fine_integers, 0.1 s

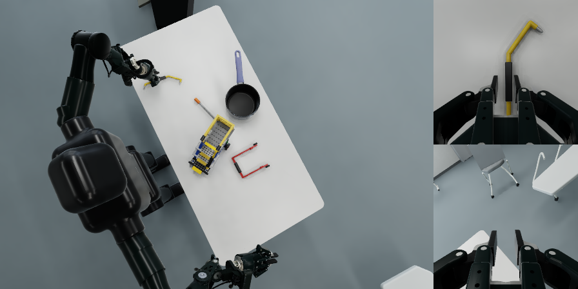R 399 -558 251, 83 -37 -42, -54 -75 -40, 24. L 324 424 57, 35 5 -94, -14 -99 -10, 26. Camera 320 -207 1512, 7 13 -99, 88 -47 0
39896,-55797,25122,-23838,11151,-16857,2388,32439,42408,5687,-30078,2342,-5400,2577

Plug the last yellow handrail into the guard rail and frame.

39910,-55787,25128,-23831,11138,-16857,2384,32527,42153,4347,-30139,2370,-5372,2584
